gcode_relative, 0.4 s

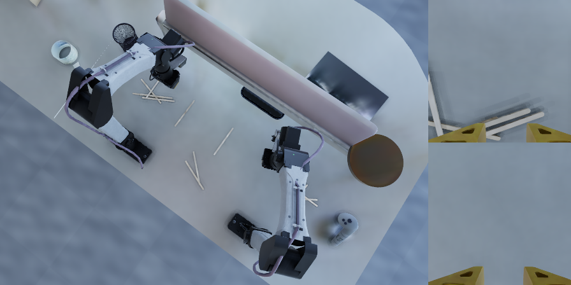R 272 -196 92, 2 1 -100, 38 -93 0, 21. L 299 309 79, -4 -1 -100, 5 -100 0, 22. Camera 124 -43 964, 9 7 -99, 58 -81 -1

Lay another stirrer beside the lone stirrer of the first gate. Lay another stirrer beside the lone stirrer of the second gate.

T1 G91 G1 X3.0 Y-37.7 Z5.9 A-0.3 B0.2 C5.4 S21.5
T2 G91 G1 X-3.5 Y24.3 Z5.9 A0.0 B0.5 C0.2 S22.5
